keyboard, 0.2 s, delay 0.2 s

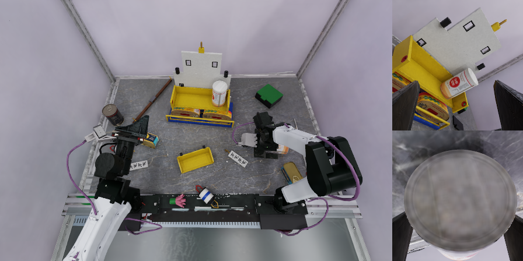R 338 826 367, 24 95 22, 12 -25 96, 83. L -219 569 361, 11 -21 97, 52 -82 -24, 72. Camera 857, -3 87 49, 100 3 0

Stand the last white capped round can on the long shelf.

R> d1 f1 x3 L> x1
